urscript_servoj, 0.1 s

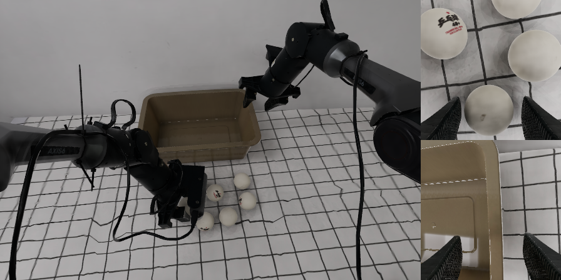R joints 17 135 -126 11 61 13, 535 -99 125, 33 28 -90, 6 -96 -28, 51. L joints -26 111 -60 -31 35 93, 308 79 24, 6 -31 -95, -99 8 -8, 51. Camera 13 11 546, 69 2 -73, -1 -100 -3
servoj([0.3030, 2.3495, -2.1905, 0.1884, 1.0674, 0.2260]) # right
rq_move(124) # right
servoj([-0.4478, 1.9381, -1.0508, -0.5412, 0.6108, 1.6306]) # left
rq_move(125) # left

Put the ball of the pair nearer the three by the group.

rq_move(138) # left
